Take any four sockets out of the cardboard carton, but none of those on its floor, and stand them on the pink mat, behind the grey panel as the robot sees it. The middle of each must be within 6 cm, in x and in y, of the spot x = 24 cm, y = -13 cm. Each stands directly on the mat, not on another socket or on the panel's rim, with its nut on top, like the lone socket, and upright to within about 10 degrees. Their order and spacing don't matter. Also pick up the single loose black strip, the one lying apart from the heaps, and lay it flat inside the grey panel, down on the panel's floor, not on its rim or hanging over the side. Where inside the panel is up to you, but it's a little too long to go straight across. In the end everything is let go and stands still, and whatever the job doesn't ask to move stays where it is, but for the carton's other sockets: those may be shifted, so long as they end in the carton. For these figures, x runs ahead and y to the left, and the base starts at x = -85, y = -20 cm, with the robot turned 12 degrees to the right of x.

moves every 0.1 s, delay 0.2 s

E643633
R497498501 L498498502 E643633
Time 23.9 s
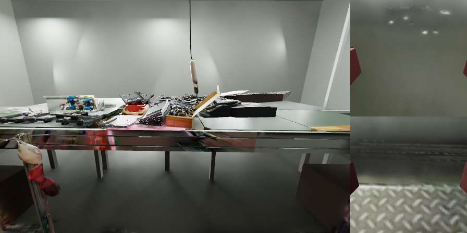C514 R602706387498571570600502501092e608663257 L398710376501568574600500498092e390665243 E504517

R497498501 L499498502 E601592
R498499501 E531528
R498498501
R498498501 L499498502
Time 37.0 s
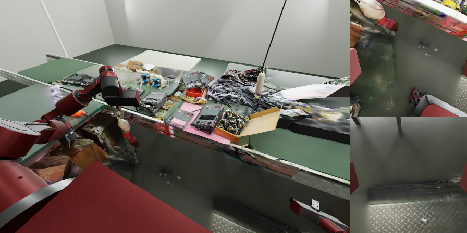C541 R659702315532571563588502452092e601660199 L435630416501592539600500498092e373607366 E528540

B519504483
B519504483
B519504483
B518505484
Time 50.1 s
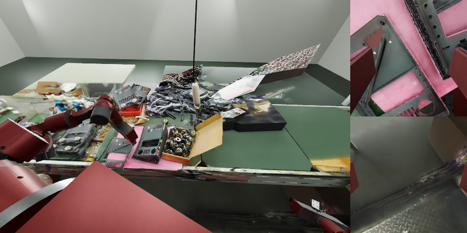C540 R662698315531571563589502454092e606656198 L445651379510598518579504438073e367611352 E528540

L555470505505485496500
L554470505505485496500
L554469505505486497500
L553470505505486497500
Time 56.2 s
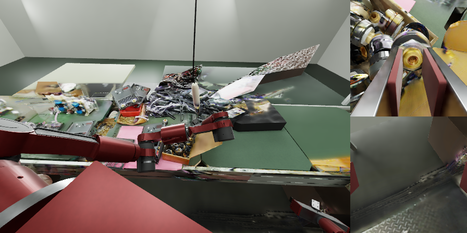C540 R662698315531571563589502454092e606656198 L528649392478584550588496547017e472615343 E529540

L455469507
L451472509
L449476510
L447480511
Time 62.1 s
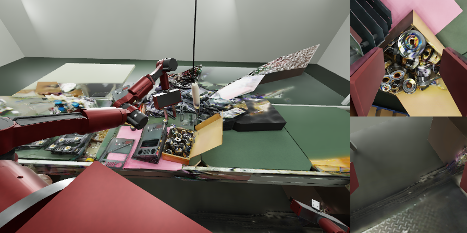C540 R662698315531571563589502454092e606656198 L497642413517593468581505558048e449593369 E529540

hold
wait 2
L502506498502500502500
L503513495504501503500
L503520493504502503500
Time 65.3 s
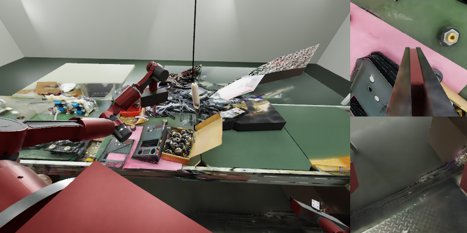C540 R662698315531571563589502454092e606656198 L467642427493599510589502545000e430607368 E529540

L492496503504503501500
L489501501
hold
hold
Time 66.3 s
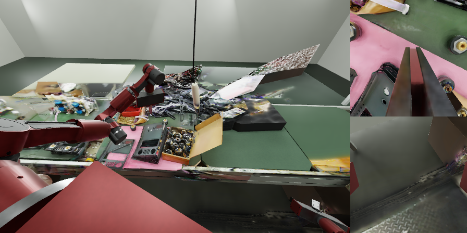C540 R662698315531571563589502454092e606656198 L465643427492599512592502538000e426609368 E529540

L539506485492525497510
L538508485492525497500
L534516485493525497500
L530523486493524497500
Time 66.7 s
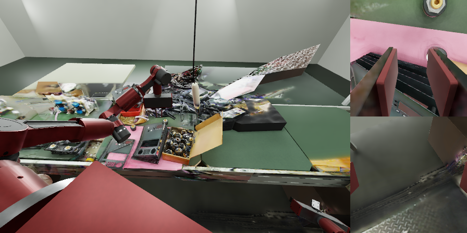C540 R662698315531571563589502454092e606656198 L480646421499600503600501504025e431607368 E529540

L518521491494518498500
L508517496496512499500
L502509498498506499500
L500502499
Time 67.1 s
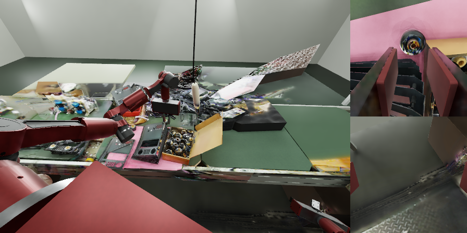C540 R662698315531571563589502454092e606656198 L490654416502600493596496473025e436605368 E529540

hold
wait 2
L500504500
L501508500
L501513500
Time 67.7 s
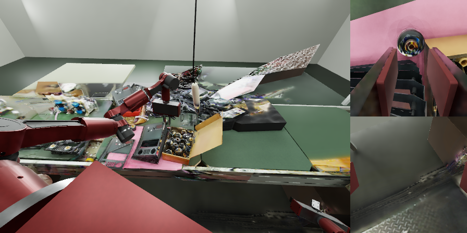C540 R662698315531571563589502454092e606656198 L491656415502600491595495470025e436605368 E529540

L501516500
L500515500
L500513499500499499500
L500511499
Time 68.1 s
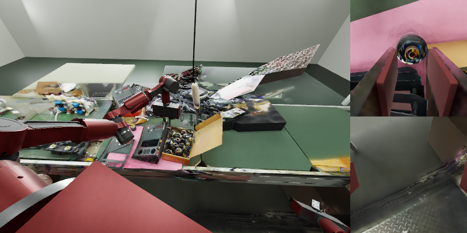C540 R662698315531571563589502454092e606656198 L491661416503600492595495470025e436607367 E529540

L500510499
L501508499
L501506499
L500503500500500500474
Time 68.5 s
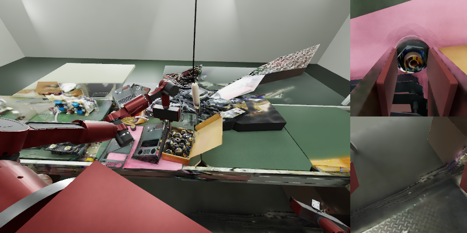C540 R662698315531571563589502454092e606656198 L491666416504600492595494470025e435609366 E529540

L500501500500500500474
L500500500500500500484
L500500500500500500484
L500500500500500500484
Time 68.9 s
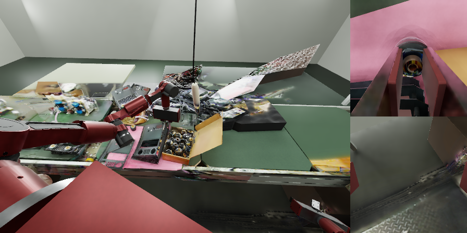C540 R662698315531571563589502454092e606656198 L491667416504600492595494471016e435610366 E529540

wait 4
L498493501
L496487503
L487481506
L481476510
L467474515501500501490
L457473517
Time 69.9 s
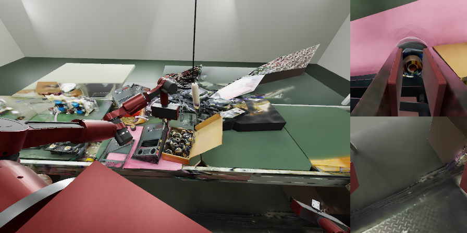C540 R662698315531571563589502454092e606656198 L488662417503600491595494470016e433608367 E529540

L450475516
L448477514501500501490
L444482512
L443485509
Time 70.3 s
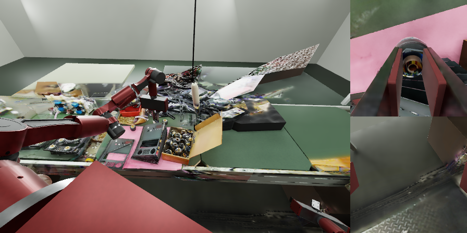C540 R662698315531571563589502454092e606656198 L470651423502600492595496470016e422604371 E529540

L442490505501499501490
L441495502
L441503496
L442509492501500501490
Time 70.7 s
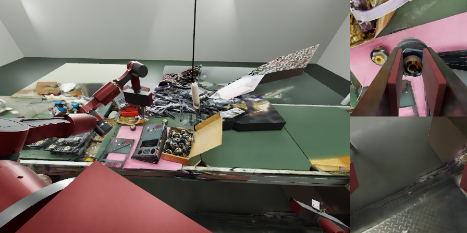C540 R662698315531571563589502454092e606656198 L446645427501600494595497470016e405603371 E528540

L450517490
L458523488e462511481
L475521491500500501490
L488517495
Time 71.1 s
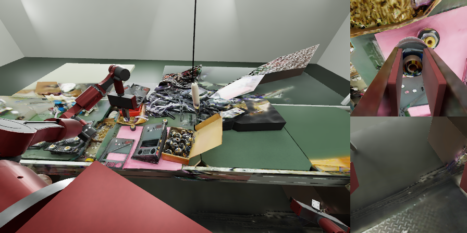C540 R662698315531571563589502454092e606656198 L424650423501600495595498470016e388607365 E528540

L497509498
L499503499
hold
hold
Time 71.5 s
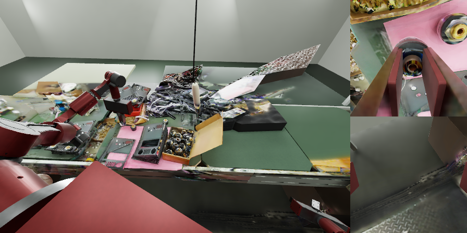C540 R662698315531571563589502454092e606656198 L419656421500600494595499470016e383609361 E528540

L500505500499499500490
L500512500498499500490
L500518500497499499490
L500520500496499499490
L501516500
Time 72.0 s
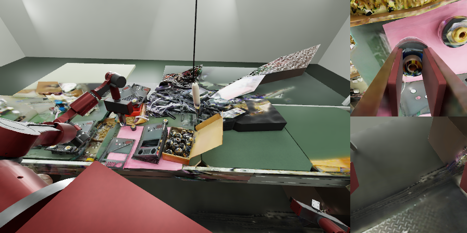C540 R662698315531571563589502454092e606656198 L419659422500600493596498471016e383610361 E528540

L501512500
L500509500
L500507500
L500503500500500500514
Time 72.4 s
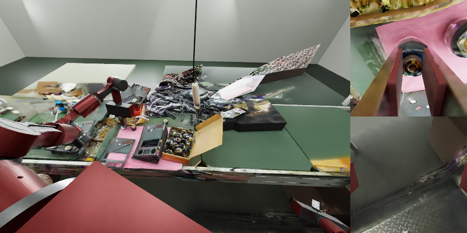C540 R662698315531571563589502454092e606656198 L419665422501600490596496472016e384611361 E528540

L500501500500500500512
hold
hold
hold
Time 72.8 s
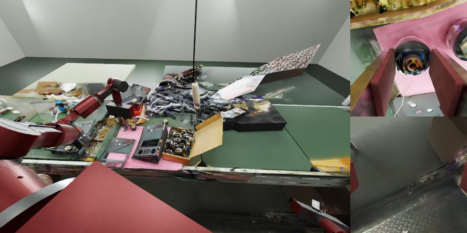C540 R662698315531571563589502454092e606656198 L419666422501600491596496472029e385612361 E528540

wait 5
L500492499
L500484499
L513477489498510502500
L526472478496519504500
L534470473496523504500
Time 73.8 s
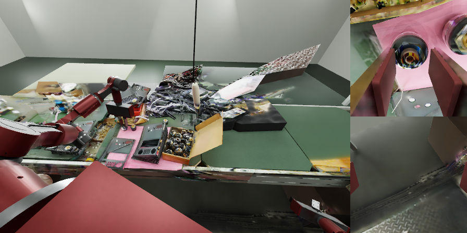C540 R662698315531571563589502454092e606656198 L420663420500599489595497469029e386611361 E528540

L538471471496524504500
L540473471495524505519
L541474471495525505519
L543475471496525504505
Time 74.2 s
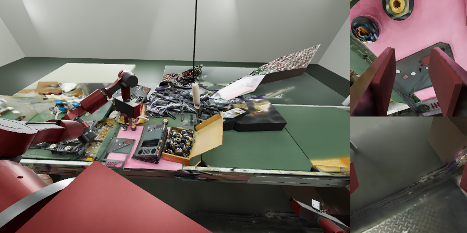C540 R662698315531571563589502454092e606656198 L434651409489598484580500440036e393607366 E528540

L544476472496524504500
L546478473495525505500
L547480473495525505500
L549484474496525504500
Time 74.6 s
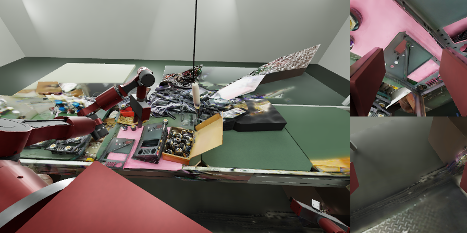C540 R662698315531571563589502454092e606656198 L452641397476596484553499415048e410604371 E529540

L550487475496525504500
L552491478495524505500
L553495480495524505500e553481497
L553505485496525504500e552485492
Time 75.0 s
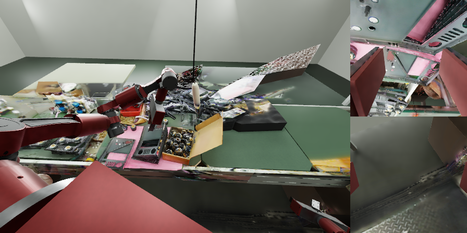C540 R662698315531571563589502454092e606656198 L472635386465593488518494402048e431600372 E529540

L553514490496525504500
L542524496498514503500
L530530502500505501500
L514526503e516516485
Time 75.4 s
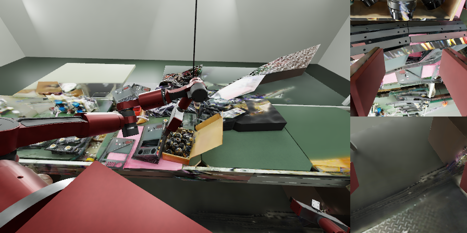C540 R662698315531571563589502454092e606656198 L494639380456590496484488402048e452595369 E529540

L503518501e507520487
L500510499
L500503500
hold
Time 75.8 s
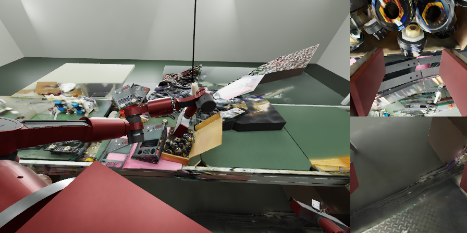C540 R662698315531571563589502454092e606656198 L499648382455589497482488402048e458599364 E529540

hold
L498506499501500499500
L495513498503500497500
L492520497503501497500
L491524496503501497500e484528491
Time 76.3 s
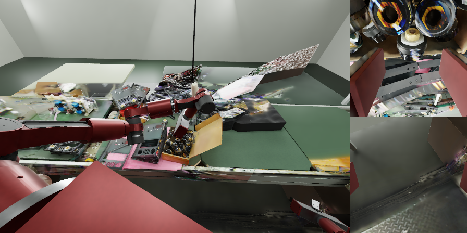C540 R662698315531571563589502454092e606656198 L499650381457590498481489402048e457601363 E529540

L492520498e489525490
L493516499
L495511500
L496508500
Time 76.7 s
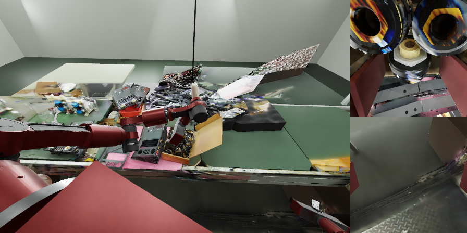C540 R662698315531571563589502454092e606656198 L496659380460591502480493402048e452610361 E529540

L498504500500500500460e499507495
L499501500500500500460e501506496
L500500499500499500462
L500500500500500500462
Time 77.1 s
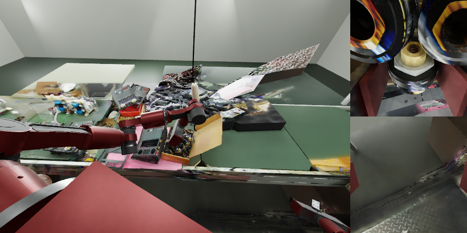C540 R662698315531571563589502454092e606656198 L494661380460591502480494402039e450612360 E529540

L500500500500500500462
hold
hold
hold
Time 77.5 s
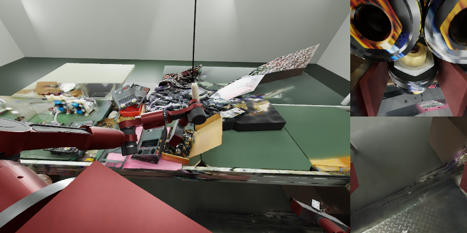C540 R662698315531571563589502454092e606656198 L494661380460592502480494402039e451612359 E529540

hold
L502494500
L504487501
L506478501500500499490
L509473501500499498490
L505465501502495491490
L501458500503492484490
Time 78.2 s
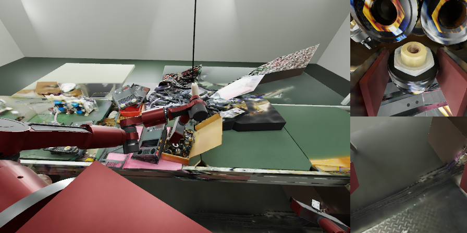C540 R662698315531571563589502454092e606656198 L496656381460592502481493402038e451610360 E529540

L486456500504491480490
L475455500504490479490
L464462504504489478490
L459468507504489478490
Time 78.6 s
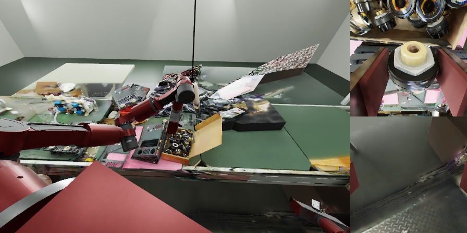C540 R662698315531571563589502454092e606656198 L494637380483599503492502400038e445611362 E529540

L453479512504489478490
L451487516504489478490e433518494
L450499521504488478490e426522484
L451506524504488478490
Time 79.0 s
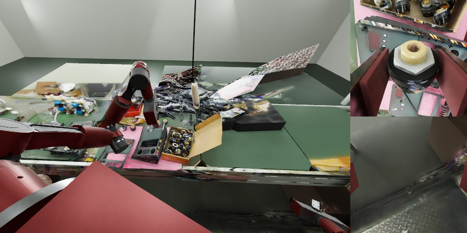C540 R662698315531571563589502454092e606656198 L477625384516598508509507401038e425618361 E528540

L454516526504488479490
L457523527504489478490
L462532525504489478490
L466537524503488478490
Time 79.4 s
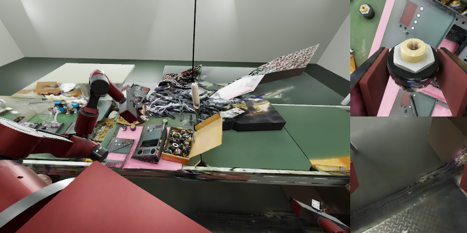C540 R662698315531571563589502454092e606656198 L457629395545587519528507404038e400631348 E528540

L473543521503488478490
L478546519503488478490
L486542512502490481490e508522448
L492536507502491484490e509516459
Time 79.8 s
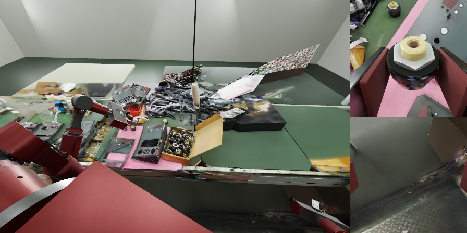C540 R662698315531571563589502454092e606656198 L444644405566567534544501410038e393646322 E528540

L496526503501494489490
L499518501500496493490
L501508500500499496490
L500502500
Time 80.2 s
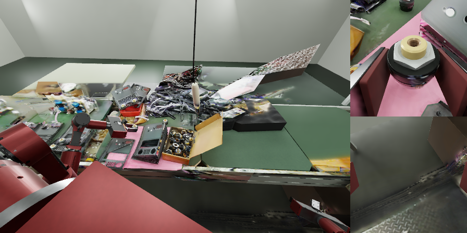C540 R662698315531571563589502454092e606656198 L441658408574552542553493416038e397652306 E528540

hold
hold
hold
L500506500502499502490
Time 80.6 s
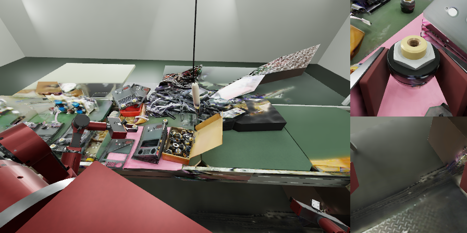C540 R662698315531571563589502454092e606656198 L442659408575550543553492416038e398653305 E528540

L499513500503499503490
L498519500503499504490
L497523500504499505490
L499519499502499503490
L500514500
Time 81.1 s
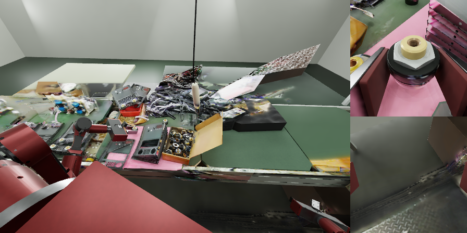C540 R662698315531571563589502454092e606656198 L440664409572552547555499416038e399654302 E528540

L500510500
L500507500
L500503500501500500514
L500500500501500500510
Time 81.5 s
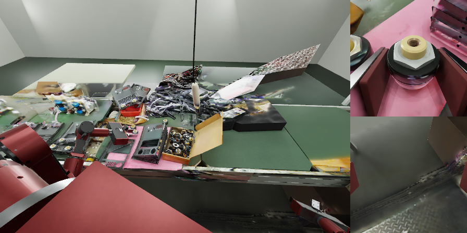C540 R662698315531571563589502454092e606656198 L440670408571553548555501417038e400654299 E528540

L500500500500500500506
hold
hold
hold
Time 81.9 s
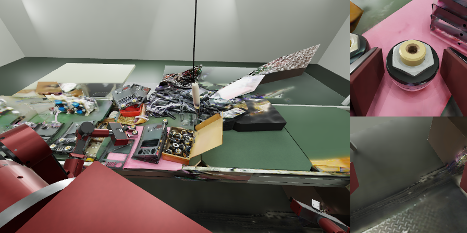C540 R662698315531571563589502454092e606656198 L440671408571552548555502417049e400654299 E528540

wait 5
L500491500
L500483500
L502473498498497501484
L505466496495494501484
L514459489490487502495
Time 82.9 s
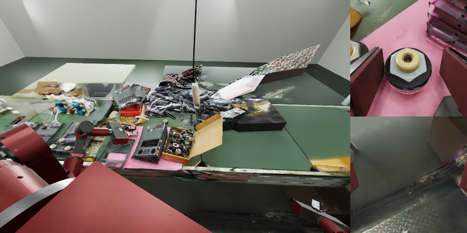C540 R662698315531571563589502454092e606656198 L440667408570553548556500417044e401654300 E528540

L522455483486482503500
L528455479486481504500
L530457478486480504500e552491535
L535460477485480503500e560485540
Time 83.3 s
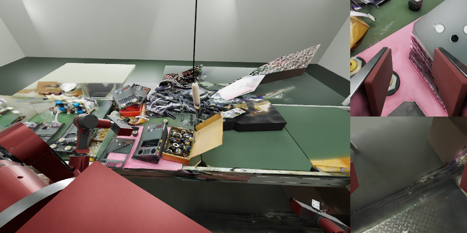C540 R662698315531571563589502454092e606656198 L447650402557564551573489432035e412654306 E528540

L538462476485480503500
L541467473486480503500
L544471472486480503500
L547480471485481503500
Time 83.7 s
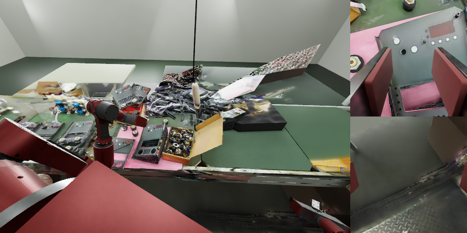C540 R662698315531571563589502454092e606656198 L461635392537579549591482462034e437647321 E528540

L549485470485481503500
L549494469484480503500
L550501469484480503500
L549512470484481503500
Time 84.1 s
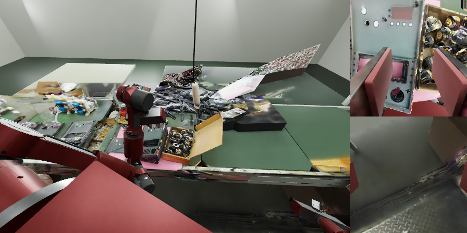C540 R662698315531571563589502454092e606656198 L480627380519590539598481496034e465635323 E529540

L547519472484481503500
L538525478486482503500
L531529483488484502500
L519524490491489501500
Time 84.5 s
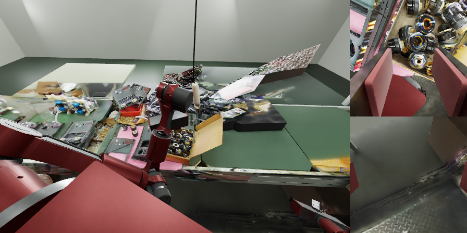C540 R662698315531571563589502454092e606656198 L500633368506598521595488528034e483626312 E529540

L509517496494494501500
L503509499497497501500
L501502499
hold
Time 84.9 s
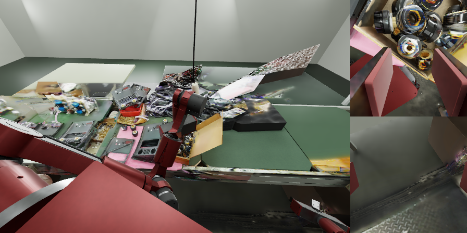C540 R662698315531571563589502454092e606656198 L506642365501599510590494543034e487624305 E529540

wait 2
L500506501498500500500
L500512501496500500500
L500517501494500500500
L501520501493501500500
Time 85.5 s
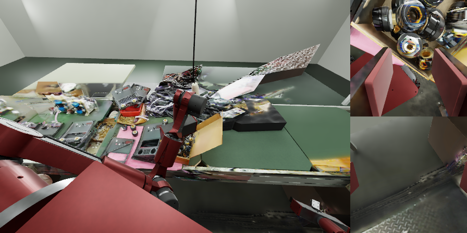C540 R662698315531571563589502454092e606656198 L507644364501600507590496543034e487624305 E529540

L500518500495500500500
L500515500
L501512500
L500511500
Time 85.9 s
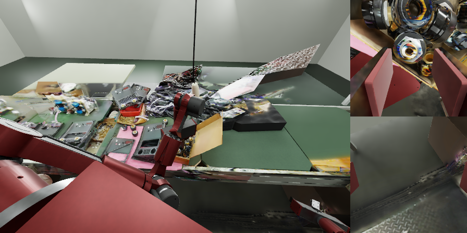C540 R662698315531571563589502454092e606656198 L507651365501600500590499543034e486625306 E529540

L500509500
L500507500
L500503500499500501466
L500501500499501501466
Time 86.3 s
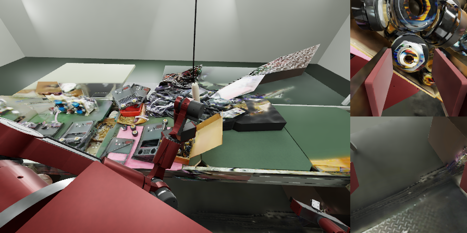C540 R662698315531571563589502454092e606656198 L507655365501600500590499543034e485626304 E529540

L500500501500501500484
L500500500500500500484
L500500500500500500484
hold
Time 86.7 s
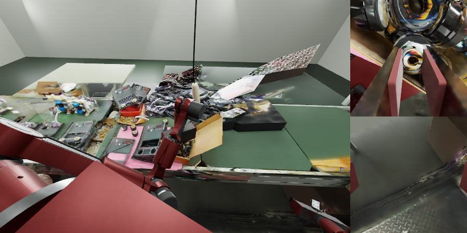C540 R662698315531571563589502454092e606656198 L507656365501600499590500543016e485626305 E529540

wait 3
L502493499
L504487497
L501478497
L497471499
L485465505
L473462510
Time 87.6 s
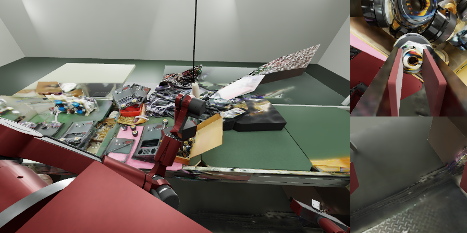C540 R662698315531571563589502454092e606656198 L507650364500600498590501543017e486624307 E529540

L463467517501501500490
L457473520
L453482523502501500490
L452488525
